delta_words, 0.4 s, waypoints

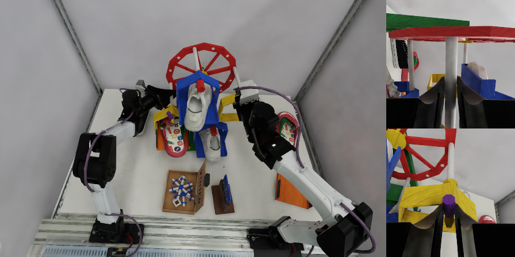R 199 572 524, -9 6 99, 93 -35 11, 14. L -67 666 640, 71 -3 70, -7 -100 2, 14. Camera 931, 2 82 57, 100 -3 0

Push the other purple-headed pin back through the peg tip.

R right 4 down 15 away 1 tipnear 2 cw 1 close 14 L right 9 down 23 away 1 cw 1 tipright 3 close 14
